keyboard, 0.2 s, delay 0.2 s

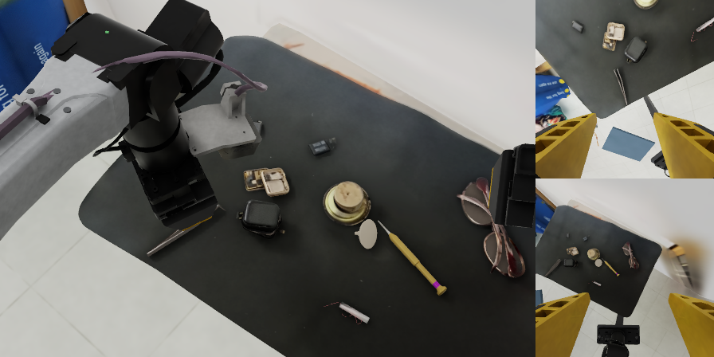R 263 509 262, 8 88 47, 99 -1 -14, 94. L -101 662 360, 8 99 8, 43 4 -90, 70. Camera 819, 0 88 48, 100 0 0

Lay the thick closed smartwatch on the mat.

L> d26 f28 w4 k2 e9 j2 x8
